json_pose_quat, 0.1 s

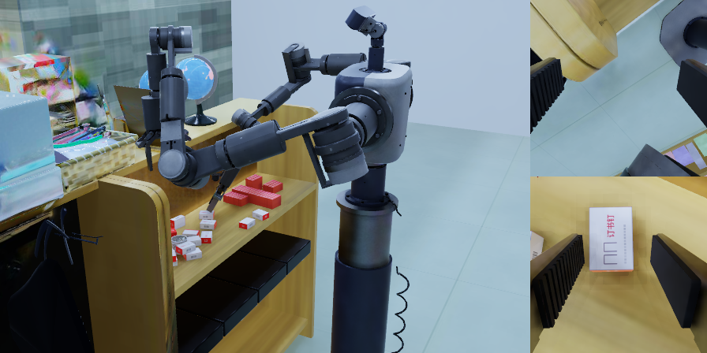R 590 -114 46, 47 16 -87, 32 -95 0, 47. L 462 385 371, -2 -1 -100, -68 -73 2, 74. Camera -329 1657 883, 35 -87 -34, -93 -37 0
{"right": {"position": [0.590, -0.114, 0.046], "rotation": [0.041, -0.954, -0.154, -0.252], "gripper": 0.047}, "left": {"position": [0.462, 0.385, 0.371], "rotation": [0.007, 0.931, -0.365, -0.010], "gripper": 0.074}}

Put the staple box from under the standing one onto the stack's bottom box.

{"right": {"position": [0.589, -0.111, 0.046], "rotation": [0.040, -0.954, -0.155, -0.253], "gripper": 0.048}}
